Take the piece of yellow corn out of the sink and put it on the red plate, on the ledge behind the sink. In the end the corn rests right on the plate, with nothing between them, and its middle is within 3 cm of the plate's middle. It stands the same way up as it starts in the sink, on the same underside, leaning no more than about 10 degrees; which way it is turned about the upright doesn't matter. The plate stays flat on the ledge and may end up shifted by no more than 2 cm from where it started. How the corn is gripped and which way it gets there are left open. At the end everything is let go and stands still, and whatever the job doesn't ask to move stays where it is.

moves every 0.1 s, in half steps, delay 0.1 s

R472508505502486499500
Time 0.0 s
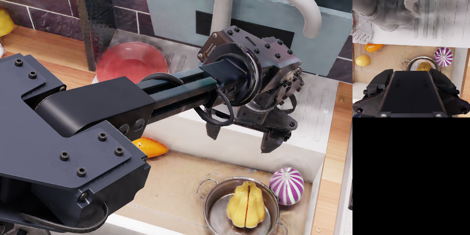C558 R519639332493599513404490525053

R442514515507472496500
R451510514507480498500
R443506520509480498500
R434512522511472497500
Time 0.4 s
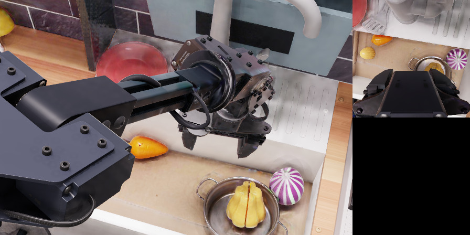C558 R512643332492599513401491512053

R443508518507476498500
R441508519507476498500
R432512521511470497500
R442510515509476498500
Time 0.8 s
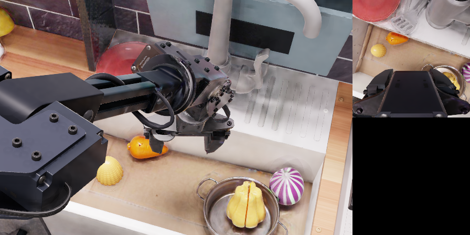C558 R501646334491598516401492493053

R441512517507476498500
R435520520509472496500
R442516515509476498500
R445526512507476498500
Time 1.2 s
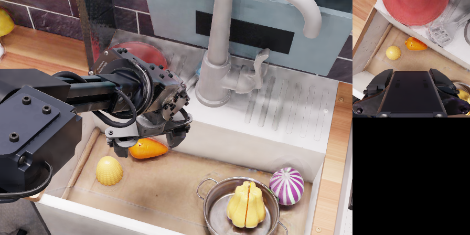C558 R490650336490598519404495474053

R449536513507474498500
R451534512504476499500
R463536507502486501500
R473534507502494501500
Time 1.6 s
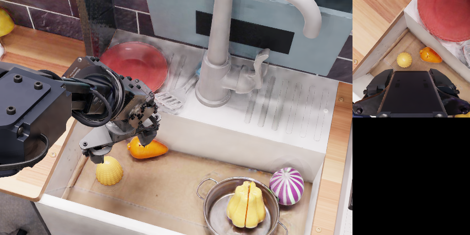C558 R482655337489597522409499458053

R480530505500496500500
R481526503
R484520504502498501500
R486518505
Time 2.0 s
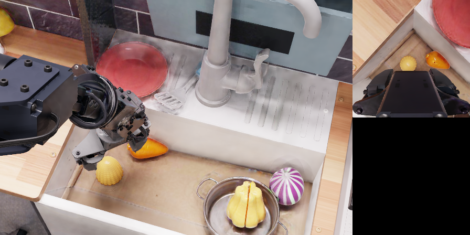C558 R479660338488597522411500455053

R486516505499498502500
R486516505
R488516507502498501500
R490512508
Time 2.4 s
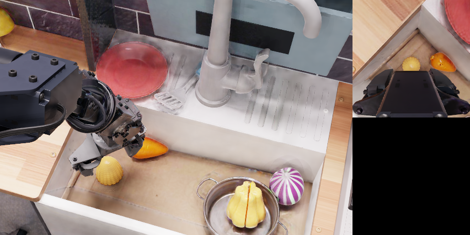C558 R478663338487597522412499453053

R492506506
R494502507
R495502505
R492502506
R494502507
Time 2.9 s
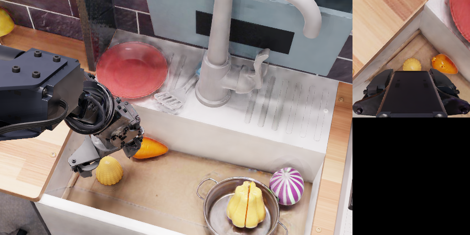C558 R477664338487597522412499453053

R495500505
hold
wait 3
R503514503
R505526503
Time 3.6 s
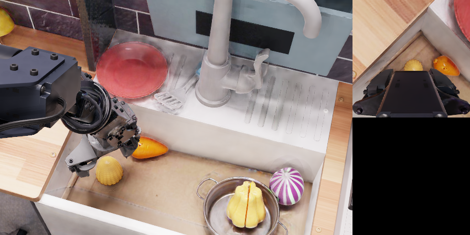C558 R477665338487597523412499453053

R505530503
R505516503
R503512503
R503512503
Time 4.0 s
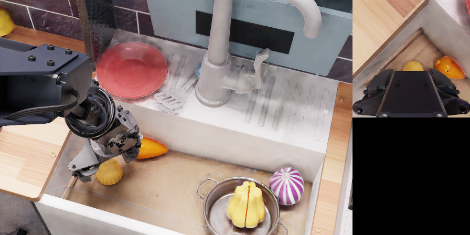C558 R477669339487597522412499453053

R504516501
R503516503
R503516503
R502514501
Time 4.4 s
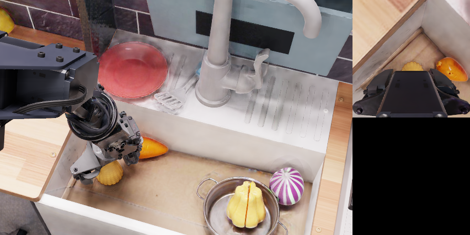C558 R477672339486597522412499452053

R502508501500500500469
R501502502500500500469
R503500503501500498483
R503500503501500498493
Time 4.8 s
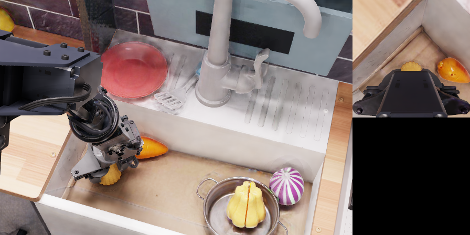C558 R477673339487597522412499452030

R503500503500498500494
R502500501500498500494
R502500501500500500504
hold
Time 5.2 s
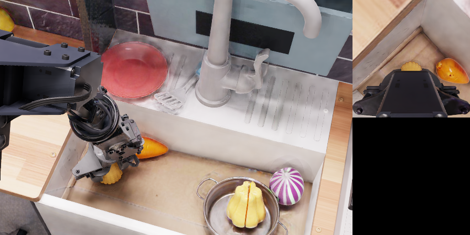C558 R477673339487597523412500452029

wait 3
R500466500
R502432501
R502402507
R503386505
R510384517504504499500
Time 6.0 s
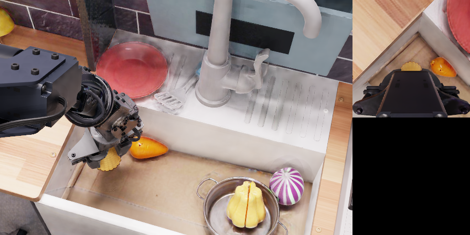C558 R477661340487597521412499452029

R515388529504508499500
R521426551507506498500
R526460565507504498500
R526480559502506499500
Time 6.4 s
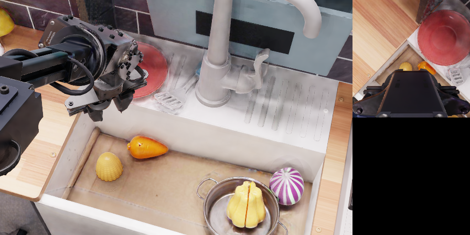C558 R480643347489596524411500455024

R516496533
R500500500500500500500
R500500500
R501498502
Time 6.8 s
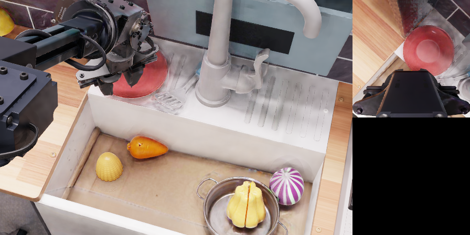C558 R482641353489596524410501457024

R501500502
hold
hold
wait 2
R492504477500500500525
